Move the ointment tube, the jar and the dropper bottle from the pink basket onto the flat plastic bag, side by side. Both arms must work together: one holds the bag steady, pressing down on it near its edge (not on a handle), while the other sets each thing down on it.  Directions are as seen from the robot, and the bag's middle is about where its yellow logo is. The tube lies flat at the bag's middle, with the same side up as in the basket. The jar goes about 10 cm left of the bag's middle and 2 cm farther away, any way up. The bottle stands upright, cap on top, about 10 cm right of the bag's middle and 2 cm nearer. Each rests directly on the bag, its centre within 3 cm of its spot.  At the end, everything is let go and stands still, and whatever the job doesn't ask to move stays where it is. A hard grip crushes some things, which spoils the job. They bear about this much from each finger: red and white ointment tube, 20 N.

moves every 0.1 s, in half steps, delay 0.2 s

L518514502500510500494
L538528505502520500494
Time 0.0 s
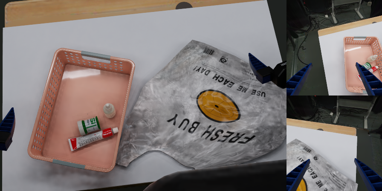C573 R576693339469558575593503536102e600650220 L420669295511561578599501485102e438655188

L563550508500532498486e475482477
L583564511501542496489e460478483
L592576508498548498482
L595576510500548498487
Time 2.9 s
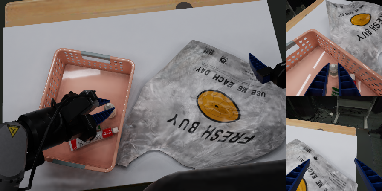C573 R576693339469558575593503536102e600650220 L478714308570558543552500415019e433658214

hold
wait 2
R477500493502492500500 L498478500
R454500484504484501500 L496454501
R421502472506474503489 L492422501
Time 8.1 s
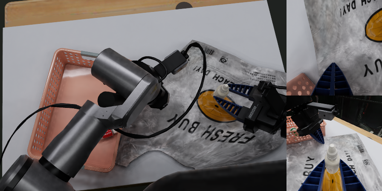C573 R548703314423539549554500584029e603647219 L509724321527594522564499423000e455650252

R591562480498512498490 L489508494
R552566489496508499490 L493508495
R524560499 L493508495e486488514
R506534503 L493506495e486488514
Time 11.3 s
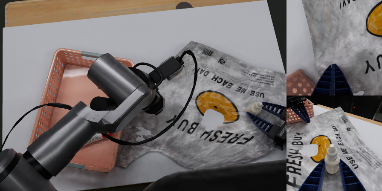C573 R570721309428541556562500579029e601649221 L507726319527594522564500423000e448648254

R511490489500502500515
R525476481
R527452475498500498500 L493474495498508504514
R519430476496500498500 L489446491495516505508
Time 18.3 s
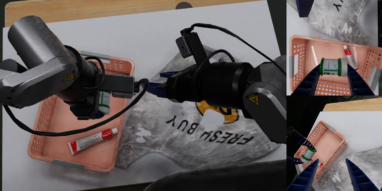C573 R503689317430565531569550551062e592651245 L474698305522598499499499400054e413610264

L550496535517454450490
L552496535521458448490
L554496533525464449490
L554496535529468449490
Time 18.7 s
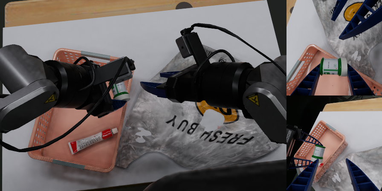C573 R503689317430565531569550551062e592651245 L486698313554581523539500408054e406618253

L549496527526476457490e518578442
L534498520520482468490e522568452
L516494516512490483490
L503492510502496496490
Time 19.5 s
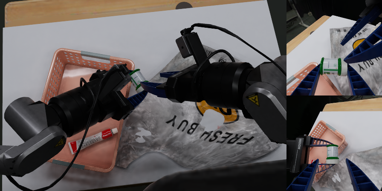C573 R503689317430565531569550551062e592651245 L497699319569552550559499420054e408636239

L501492508
L499496504
L502496502
hold
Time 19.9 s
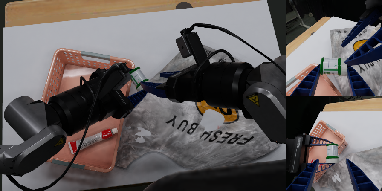C573 R503689317430565531569550551062e592651245 L497698320569551551560500420054e408636239

hold
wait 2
R487510504
R474522511
R464528513500498500494
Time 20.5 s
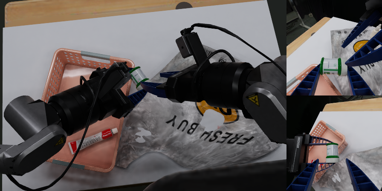C573 R503690317430565531570550551062e591651245 L498698320569551551560500420054e408636239

R461530517500498500494
R468526514500500500494
R472520513
R483510508500500500474
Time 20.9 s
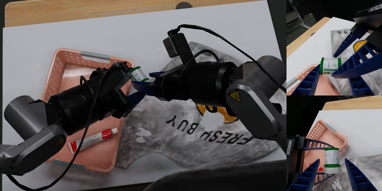C573 R497696319430565530569550551057e586652247 L498698320569551551560500420054e408636239

R494502503502500500475
R498500502502500498486
R498498500500498500492
R498498500500498500492
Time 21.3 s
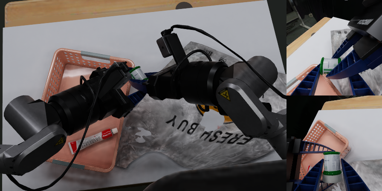C573 R494698321430565530570550551039e584653248 L498698320569551551560500420054e408636239

R498498502500500500492
hold
hold
hold
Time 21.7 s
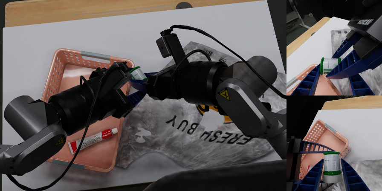C573 R494698321431565530570550551039e584653248 L497698320569551551560500420054e408636239

hold
L500500500500500498520
L498500500500500498520
L479490487502500502513
L459478475
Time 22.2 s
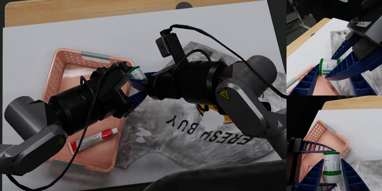C573 R494698321431565530570550551039e583652248 L498697320570550551560499420065e408635239

R526504501502500498490 L457490472491494511479
R552510501503498494490 L461506477481490520479
R589524483511496479490 L500536500474484531460
R608530463520492466490 L536568521467482540466
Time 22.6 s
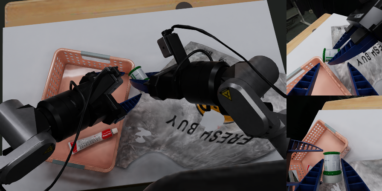C573 R495698321430565530569550552039e584652248 L492696316567555551560500420063e404634234

R596542458530490457490 L575572532465482538468
R579552466536490454490 L586574535463482540484
R546558472528492467490 L585572525464486532486
R527564477519494480490 L576568524468490526493
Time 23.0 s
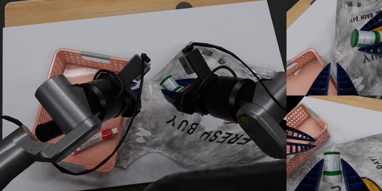C573 R516705317448575541576519562039e595651239 L497710319538584540573500432010e424644245

R510552485509496491490 L535558507482494516500
R504544486 L509542493495500505500
R501532494 L484534484
R501528496 L485524476
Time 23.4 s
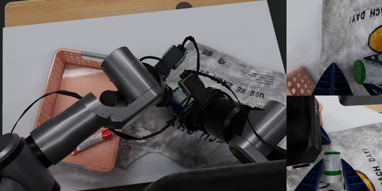C573 R521715314455575549574501567039e596652231 L509722322522594527578500437000e448644259

R500524498 L490512487
R500524498 L495508493
R498522498 L500504498
R498520498 L498504498
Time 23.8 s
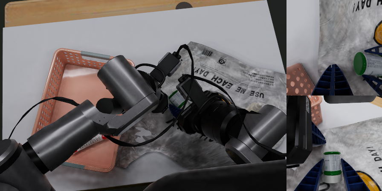C573 R521720313455575549575501567039e594653230 L507726320521594526578500437000e447645257

R498510500 L498504498e491492507
L500504498e491492507
L498504498
R502502498 L498504498
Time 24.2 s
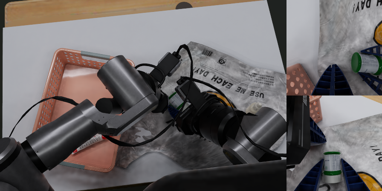C573 R520723313455575549575501567039e593653230 L507726320522594526578500437000e446645258

R502502498 L498504498
L498502498
L498502498
L498504498
L498504498
L498502498
hold
L498502498
L498502498
R502502498500500498522 L498504498
R502500498500500498522 L498504498
R505484493500502500516 L498502498
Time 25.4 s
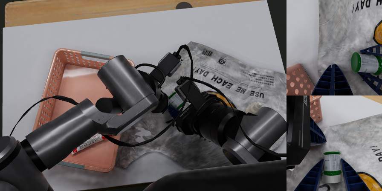C573 R520723313456575549574500567042e593653230 L507726320522594526577500437000e446645258

R510468487
R516448484502494502500 L495478493500502500514
R518432482504488502500 L489452491500504500507
R504430499507472505500 L478416485500510500507
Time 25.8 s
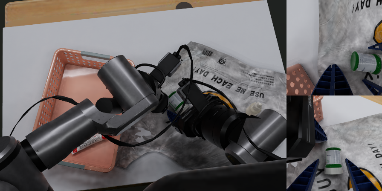C573 R522719311456575548574501567060e596652229 L507725319522594526577500436002e445644258

R485436510509458509500 L466390480498512500500e429458517
R481440526513456510494 L442400466500520502513e408450506
R481448526511456509494 L420422451500526502511
R479452525509454509494 L401458437498528504515
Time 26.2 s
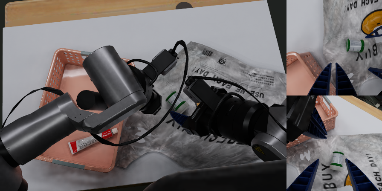C573 R520706309441570539557502582059e607643236 L501709314523595523572499430012e433639259

R478454531509454509500 L396484432498528504510
R476456533507456509495 L393498426498528504514e398444444
R474458531505456511500 L393498426498528504509e405434439
R472460529503460510495 L400524429497528506512
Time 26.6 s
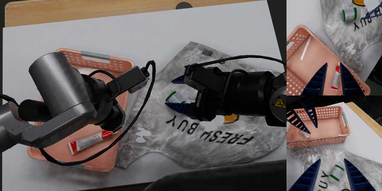C573 R514696312425563518525501597053e611633253 L481701301525595516555500417031e413631251

R472460529503464510500 L414546434495526505508
R477468523503472508500 L455558458496514503506
R481476522501480508500 L490562485
R490486513499490504500 L507538495
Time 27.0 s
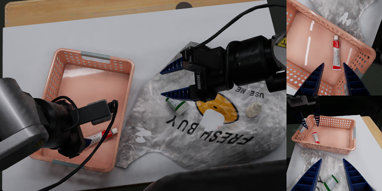C573 R509689315418557496495500600048e603632265 L463707289524597510538500407045e399622240

R497492510 L503512494
R500496502
hold
hold
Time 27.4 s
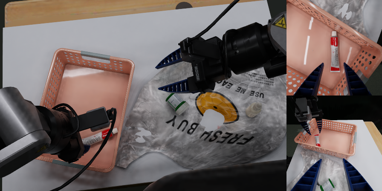C573 R508687317417555490489500599048e599632269 L462713287524597509537500407046e400625239

L508520503
L516542504
L518556500498500500495
L518556500498500500495
L514546500500498500494
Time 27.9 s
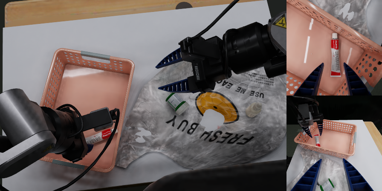C573 R508687317417555490489500599048e599632269 L464718288524597510537500407045e402628239

L510536499
L506520499498500500493
L502508498498500500493
L502500500500500500493
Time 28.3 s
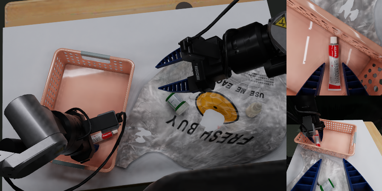C573 R508687317417555490489500599048e599632269 L466727289524597510538500408038e406633240

L502500500500500500493
L502500500500500500493
L502500498500500500493
L500500500500500500493
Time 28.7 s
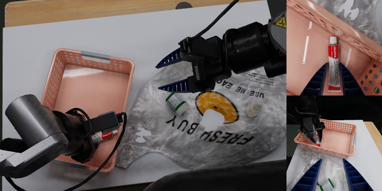C573 R508687317417555490489500599048e599632269 L466727288524597510538500408029e407634240

L500500500500500500493
L500500500500500500495
L496472503500500500506
R500498500 L489444505
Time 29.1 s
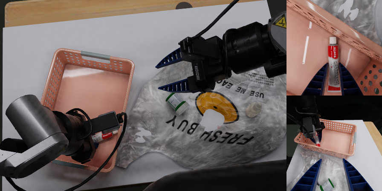C573 R508687317417555490489500599048e599632269 L467727288524597510538500408025e406633240

R500494500 L486402512502502498500
R500492500 L487378510502502496500
R500492500 L497366520507504491500
R500492500 L507368523507508489500e472446494
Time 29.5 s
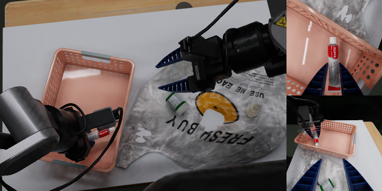C573 R508686317417555490489500599048e599632269 L465713288525596508537498407025e402627241

R500492500 L545418558511516475500e503494510
R500492500 L579470591515522462500
R500494500 L590502596512520457500
R500494500 L590512596510520457500
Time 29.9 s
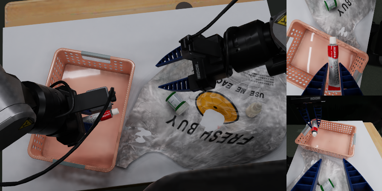C573 R508685317417555490489500599048e600631269 L472693296540591511527499404025e400620242

R500494500 L570512580506516467500
R500494500 L553508561503510474500
R498496500 L528502534502504486500
L509500511
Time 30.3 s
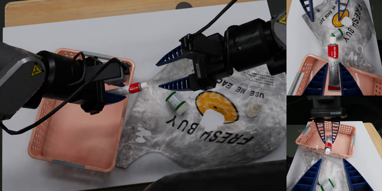C573 R508683317417555490489500599048e600631269 L488696313564576508512500401025e411630250

L499498504
L499498504
L499498504
L500496502
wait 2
